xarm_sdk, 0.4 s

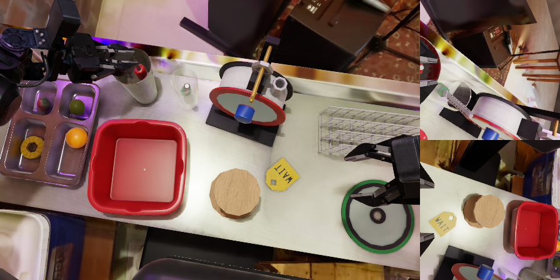R 279 -205 302, -12 48 -87, 97 23 0, 54. L 462 253 208, 40 -70 -59, -87 -50 1, 21. Camera 183 25 802, 22 4 -97, 17 -99 0
right.set_servo_cartesian([278.5, -205.2, 302.4, -180.0, -29.9, 103.3])
right.set_gripper_position(431)
left.set_servo_cartesian([462.3, 252.6, 207.6, 178.7, -54.0, -58.9])
left.set_gripper_position(167)

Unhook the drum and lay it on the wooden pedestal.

right.set_servo_cartesian([278.5, -205.0, 302.4, -180.0, -29.8, 103.3])
right.set_gripper_position(442)
left.set_servo_cartesian([471.3, 178.4, 272.7, 178.0, -59.8, -73.3])
left.set_gripper_position(310)
